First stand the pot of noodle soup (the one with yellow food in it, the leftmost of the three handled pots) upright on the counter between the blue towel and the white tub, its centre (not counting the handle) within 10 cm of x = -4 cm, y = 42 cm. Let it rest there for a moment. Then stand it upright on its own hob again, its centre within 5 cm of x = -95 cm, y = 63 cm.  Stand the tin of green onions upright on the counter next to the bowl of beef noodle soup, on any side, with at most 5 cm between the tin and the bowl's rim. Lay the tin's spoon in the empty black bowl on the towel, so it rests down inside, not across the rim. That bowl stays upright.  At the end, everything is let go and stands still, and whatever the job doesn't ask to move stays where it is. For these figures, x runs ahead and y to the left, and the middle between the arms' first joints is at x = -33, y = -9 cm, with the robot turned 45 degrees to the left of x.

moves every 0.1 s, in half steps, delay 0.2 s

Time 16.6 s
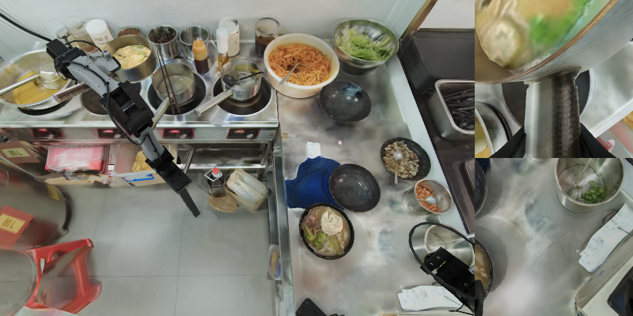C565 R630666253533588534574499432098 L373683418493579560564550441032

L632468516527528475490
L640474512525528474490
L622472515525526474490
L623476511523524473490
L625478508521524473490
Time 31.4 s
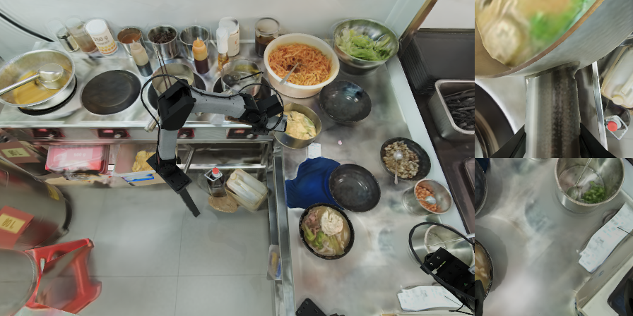C565 R630666253533588534574499432098 L530721393530587538489543410032

L542354528520500459490
L540356527520500462490
L540360524518498460490
L536318520517496462490
L528332516514494465490
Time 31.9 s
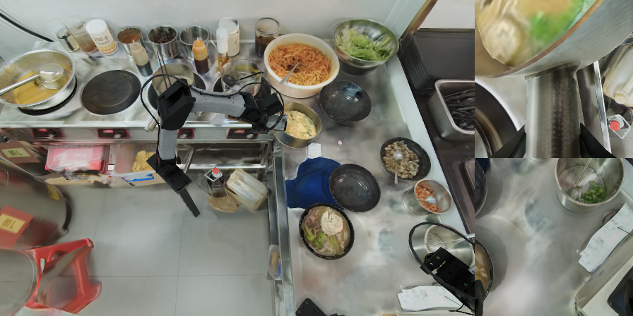C565 R630666253533588534574499432098 L531720394531587539488544411032

L521318513512494468490
L485330505509490474490
L446344498507488482490
L420386495506482487490
L413420499507480485490
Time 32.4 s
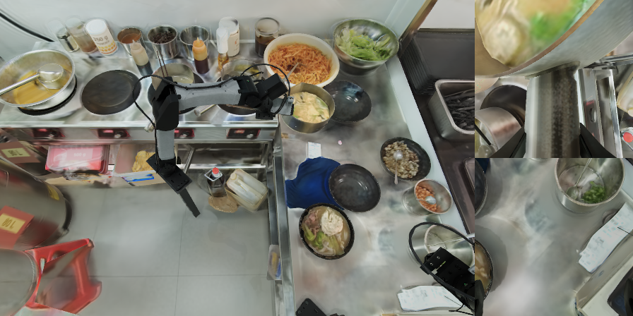C565 R630666253533588534574499432098 L533695395539581543493550413032

L414446502507476482490
L432472502503478487490
L425496501502478494490
L419514502500478497490
L403522499500478500490
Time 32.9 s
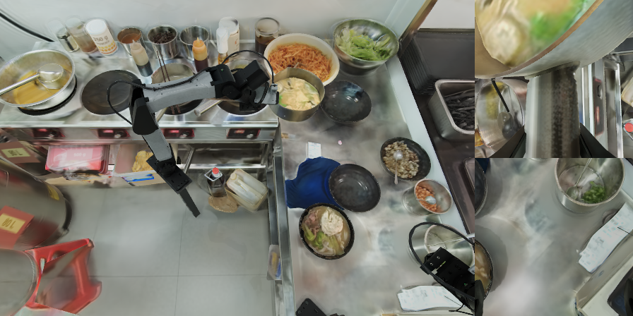C565 R630666253533588534574499432098 L518680395540577549502553415032

L423516500500480500490
L424508506501480496490
L423506510501478493490
L409508511501476493490
L431510509501480496490
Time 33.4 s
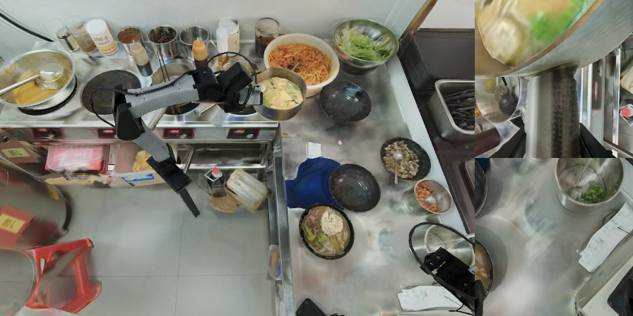C565 R630666253533588534574499432098 L503681394535578551507553415032

L431516509498480499490
L427524511496482499490
L414530511494482500490
L435528508496486502490
L440526512496490502490
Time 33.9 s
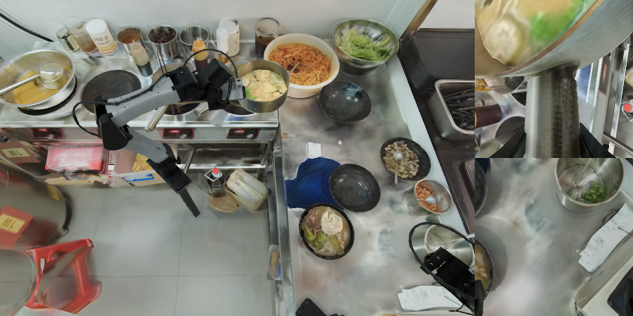C565 R630666253533588534574499432098 L490679396534576555516553417032

L442526516496492499490
L434528515493494499490
L429528518491494498490
L429528518491496495490
L441532513490500494490
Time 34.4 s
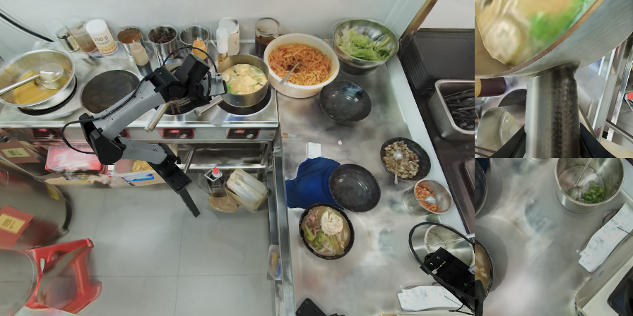C565 R630666253533588534574499432098 L471679401528576559527553419032

L450532509488504492490
L458532509486510488490
L472534505485514484490
L475530508487516481490
L477528509488518477490
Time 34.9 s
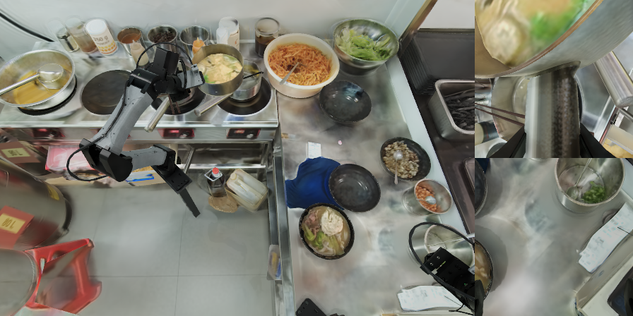C565 R630666253533588534574499432098 L452677406520574564537555425032

L487526510489522472490
L490524512492522472490
L494520516495526466490
L500518521497528463490
L501514530497528461490
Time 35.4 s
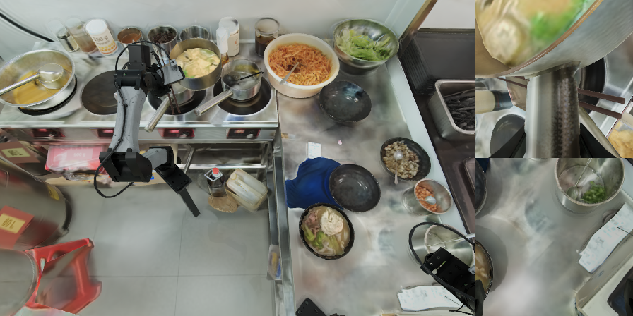C565 R630666253533588534574499432098 L433677410511574567545556431032

L501510535501528459490
L500498540505528457490
L525488535511530457490
L527478539517530456490
L522478542519530453490
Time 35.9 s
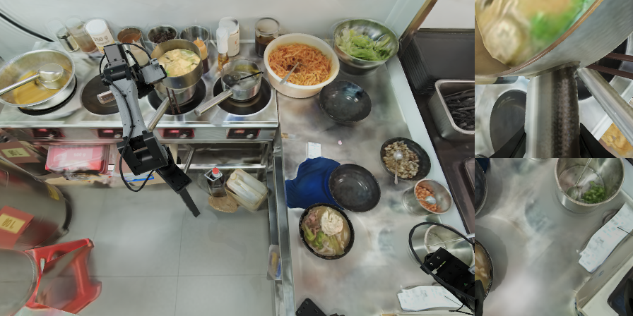C565 R630666253533588534574499432098 L414680412504576565550555433032

L511480549519528450490
L522484545519528450490
L517486544520526452490
L513488546520526452490
L504486551523526451490
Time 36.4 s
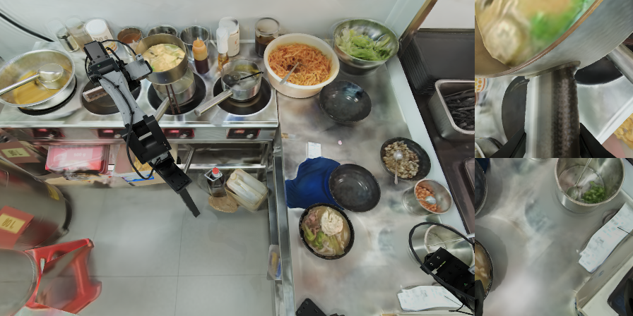C565 R630666253533588534574499432098 L400678415498574567554557438032

L521486550525528450490
L516486548526526451490
L512484550527526450490
L501484554529524448490
L518486553529526448490
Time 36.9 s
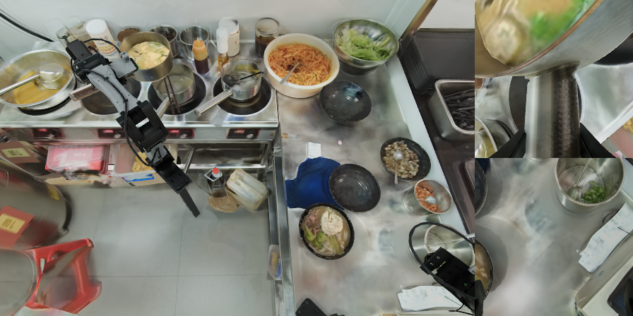C565 R630666253533588534574499432098 L386678416493574567557558442032

L517490551530524450490
L511490554532524451490
L497488558533522452490
L513488556533524452490
L508490555533522452490
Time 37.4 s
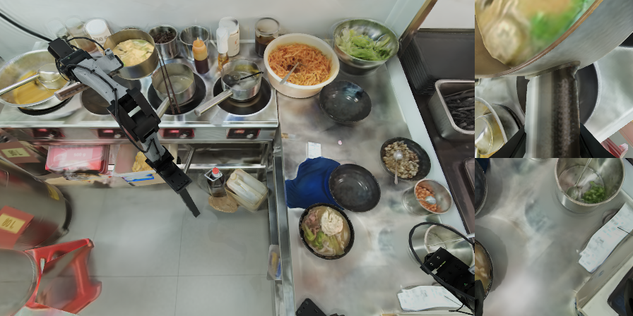C565 R630666253533588534574499432098 L372677418489574566561558446032

L507490556535524451490
L496492560535522451490
L514494557535524451490
L513498556535522451490
L506498558536522452490
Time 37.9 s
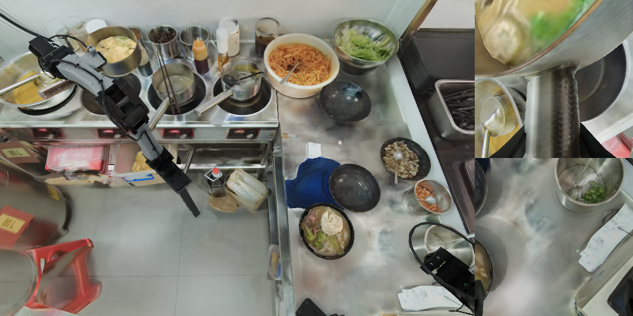C565 R630666253533588534574499432098 L358676419483573566564559450032

L495496561538520453490
L511498557538520453490
L514514554538520453490
L513528559538520453490
L502540565539520455490
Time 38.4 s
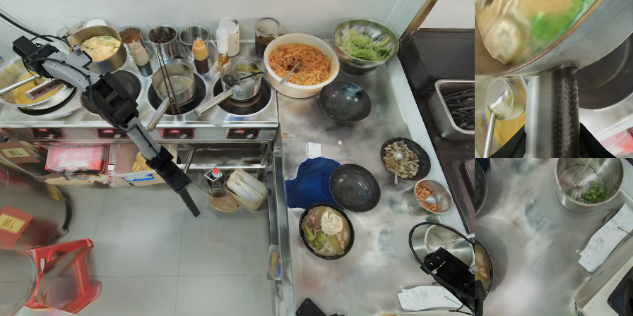C565 R630666253533588534574499432098 L343678420478574564567559455032

L519530561538522453490
L540544555538524453490
L555554555541526456490
L563574559542528454490
L579574552537530448490
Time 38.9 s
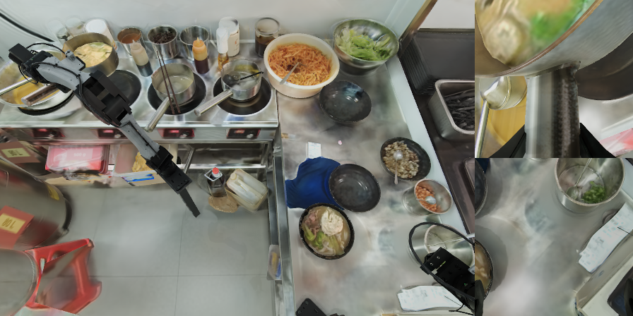C565 R630666253533588534574499432098 L332685421474574562569560458032

L590592546533530444490
L587602549534530448490
L586610550534530448490
L593592546534530445490
L594598544533530444490
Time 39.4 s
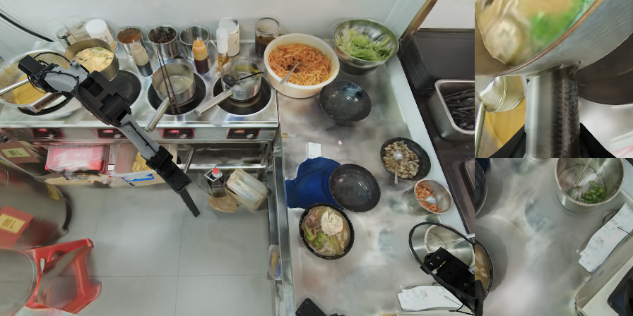C565 R630666253533588534574499432098 L329697422471571564567563461032

L594600544534530448490
L593588546536530449490
L598584542533530446490
L599580541533530446490
L585576533528522453490
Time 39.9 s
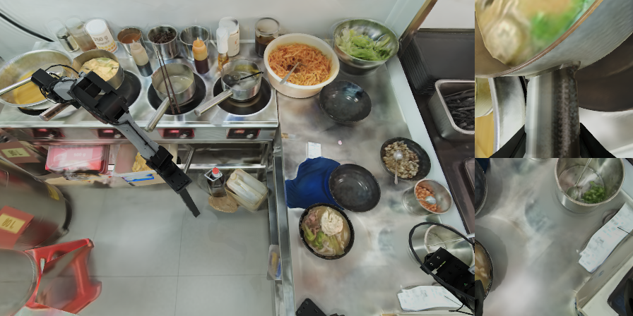C565 R630666253533588534574499432098 L329711422472572564568562460032

L577572524519518456490
L572570517515514458490
L575560523518516458490
L575560523520516459490
L576558526520516459490
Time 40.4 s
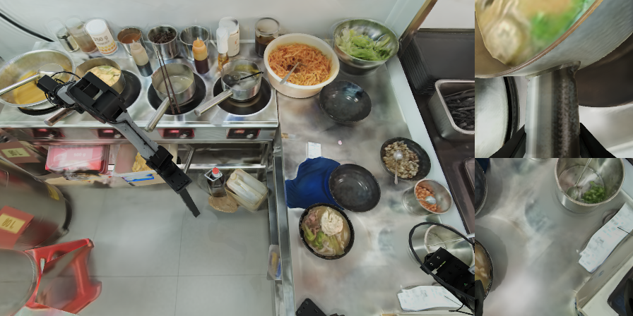C565 R630666253533588534574499432098 L327719420469574559569561460032

L574558527521516460490
L574558527521516460490
L576558528521516460490
L576558528522516459490
L575560530521516460490
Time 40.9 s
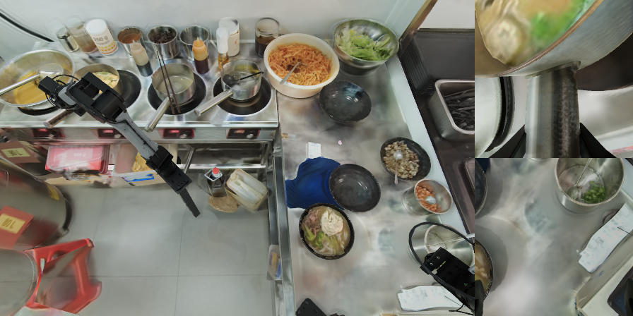C565 R630666253533588534574499432098 L324721417464577553569560459032

L574564527520516462490
L576564528520516459490
L579566528520516459490
L579566528520518459490
L582566528520518459490
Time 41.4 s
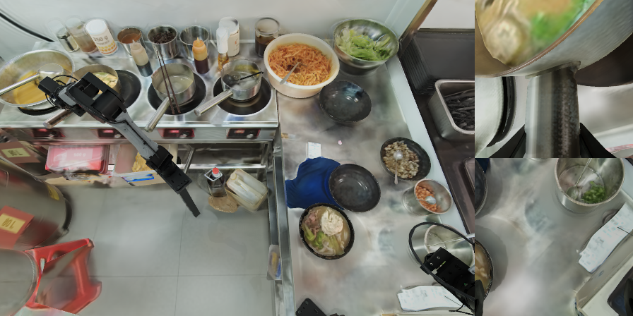C565 R630666253533588534574499432098 L323721417462576552568561460032

L582566528520518459490
L582566528520518459490
L576558528518520460490
L569548527515522468490
L556532524512522476490
L546518521510522485490
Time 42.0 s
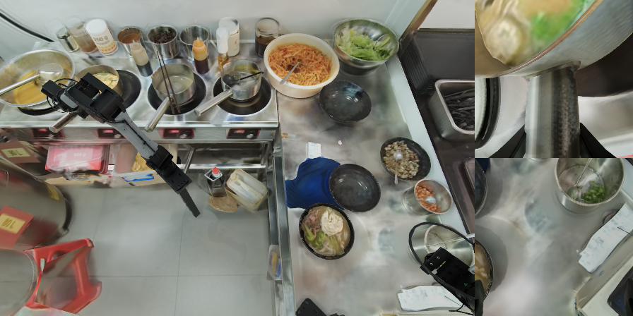C565 R630666253533588534574499432098 L326726417467577554575556465032

L535510517508518491490
L529508515508514491490
L528506514506512490490
L524506512506508490490
L518506510505506491490
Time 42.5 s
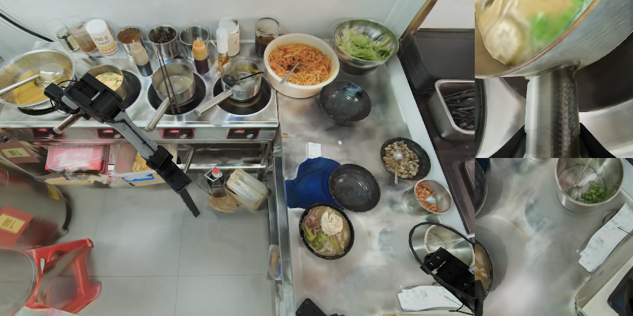C565 R630666253533588534574499432098 L330728419474577558575554462032

L515504507504502493490
L510504506504500493490
L509504505504498493490
L509504505502498494490
L507504504502498494490
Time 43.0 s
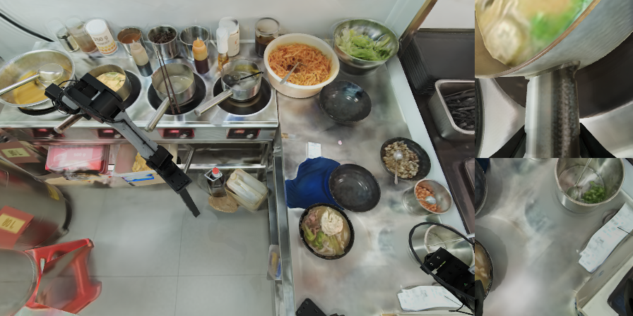C565 R630666253533588534574499432098 L331728419477577560574554460032

L506504502
L505502504
L503502503
L503502503
hold
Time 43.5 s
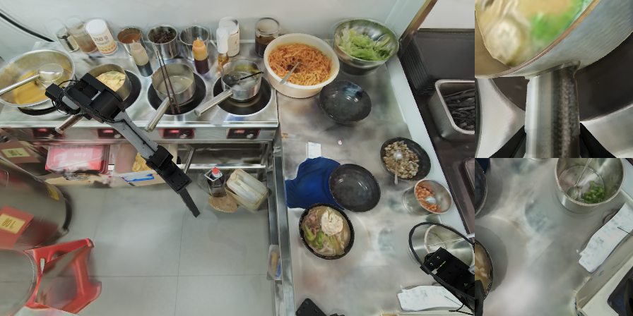C565 R630666253533588534574499432098 L332728420478576561575553461032

hold
hold
hold
L500502500500500500529
L500502500500500500529
L497504495497500503522
